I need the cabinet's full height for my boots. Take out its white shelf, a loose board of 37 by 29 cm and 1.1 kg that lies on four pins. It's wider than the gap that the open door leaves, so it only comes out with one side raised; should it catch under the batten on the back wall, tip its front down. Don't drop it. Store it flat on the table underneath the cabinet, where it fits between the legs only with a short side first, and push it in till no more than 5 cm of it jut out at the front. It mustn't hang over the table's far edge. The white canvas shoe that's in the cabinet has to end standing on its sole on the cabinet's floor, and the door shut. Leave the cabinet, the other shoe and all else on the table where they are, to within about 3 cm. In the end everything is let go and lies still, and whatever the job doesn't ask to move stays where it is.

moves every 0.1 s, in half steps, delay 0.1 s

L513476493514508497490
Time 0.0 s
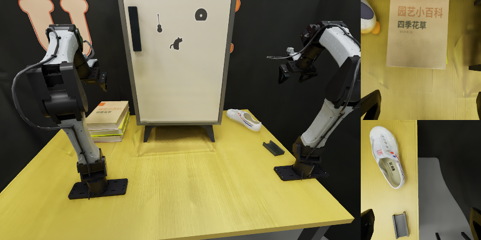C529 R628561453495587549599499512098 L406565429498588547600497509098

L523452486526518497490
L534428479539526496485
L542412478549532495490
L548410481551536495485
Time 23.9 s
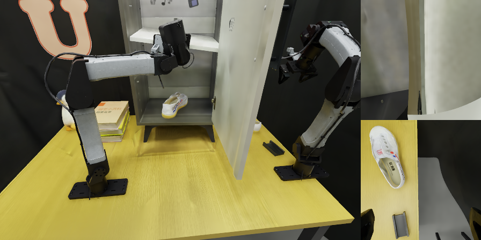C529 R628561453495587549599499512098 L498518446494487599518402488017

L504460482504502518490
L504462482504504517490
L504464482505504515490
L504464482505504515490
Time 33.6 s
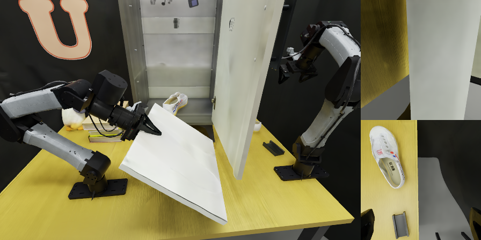C529 R628561453495587549599499512098 L485582363582556511556417503016

L512534539516484500490
L512526539515486495490
L514522540515484493490
L510520539515484495490
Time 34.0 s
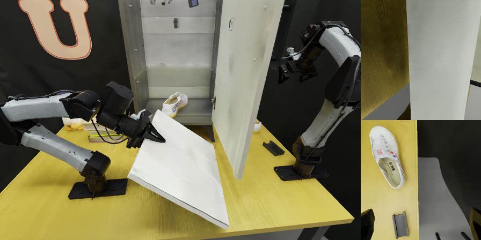C529 R628561453495587549599499512098 L487588364582555512556417502016

L508520537514484497490
L506516537514484497490
L506514537514484497490
L506510537515484495490
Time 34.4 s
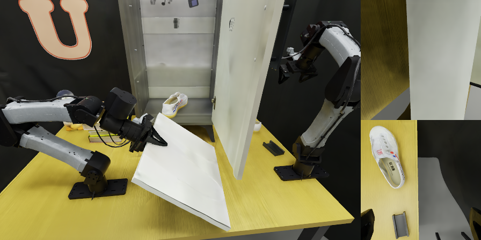C529 R628561453495587549599499512098 L488592365582556512556417502016

L508510537515484495490
L507506535514484497490
L503502534514484497490
L503498534514484497490
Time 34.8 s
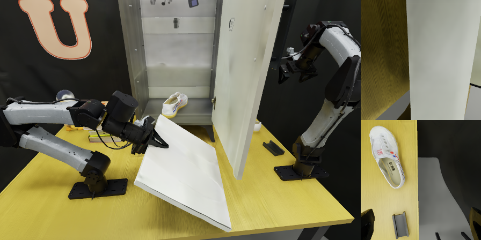C529 R628561453495587549599499512098 L489593365582555512556417502016

L503498534514484497490
L503496534512484497490
L503498534512484497490
L501498532512484497490
L499500528512486499490
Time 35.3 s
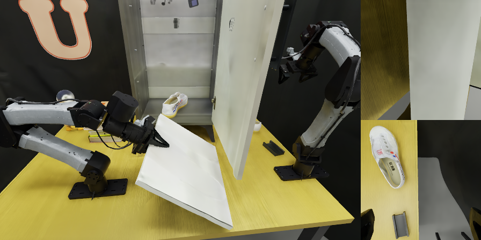C529 R628561453495587549599499512098 L490593366583554514554416501016

L498500522510488501490
L498498516506492501490
L499498510504494500490
L500498504
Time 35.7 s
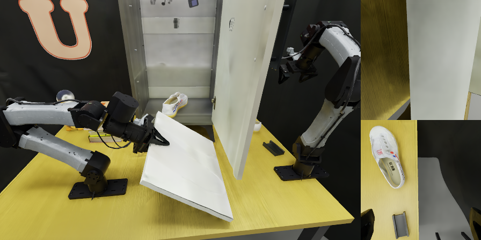C529 R628561453495587549599499512098 L489593369582553521554416500016

hold
hold
hold
hold
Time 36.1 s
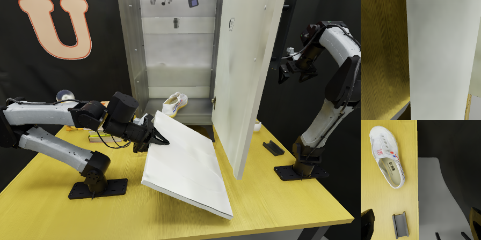C529 R628561453495587549599499512098 L489593370582553522555416500016

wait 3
L502514516
L503530532498504502490
L503544534
L500556524501510506490
L502560500499514508490
